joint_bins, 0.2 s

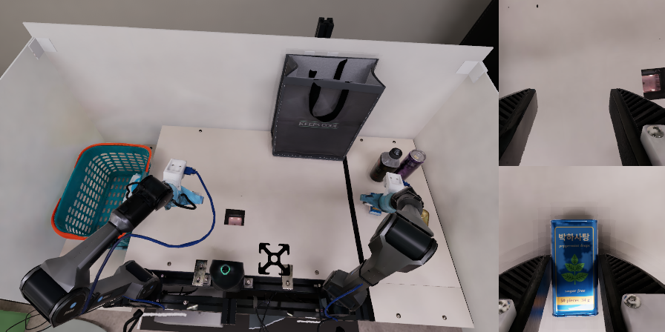R joints -39 98 -52 22 30 -43, 316 -477 163, 38 -7 -92, -19 -98 -1, 39. L joints -31 64 -51 12 60 -27, 241 195 295, 41 -5 -91, -14 -99 -1, 64. Camera -131 -11 1084, 53 0 -85, 5 -100 3

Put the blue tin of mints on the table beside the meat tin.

126 128 127 132 130 124 172 128 128 128 128 128 128 172
